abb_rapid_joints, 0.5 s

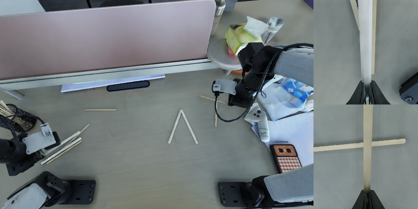R joints 3 102 71 -59 0 -69, 313 -296 61, 0 -1 -100, 95 -30 0, 4. L joints 37 58 35 -66 -1 89, 107 394 62, 2 3 -100, -79 -62 -3, 7. Camera 60 -3 554, 44 1 -90, 1 -100 -1
T_ROB_R: MoveAbsJ [3.0,101.8,70.6,-58.9,0.3,-69.5], vmax, fine, tool0;
T_ROB_R: g_MoveTo 4.3;
T_ROB_L: MoveAbsJ [37.2,57.5,34.9,-65.6,-0.6,89.1], vmax, fine, tool0;
T_ROB_L: g_MoveTo 7.4;

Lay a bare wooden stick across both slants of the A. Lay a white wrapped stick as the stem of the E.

T_ROB_R: MoveAbsJ [17.3,95.3,61.3,-56.7,0.2,-63.2], vmax, fine, tool0;
T_ROB_R: g_MoveTo 0.0;
T_ROB_L: MoveAbsJ [-1.1,56.2,32.3,-66.0,-0.3,29.7], vmax, fine, tool0;
T_ROB_L: g_MoveTo 0.0;
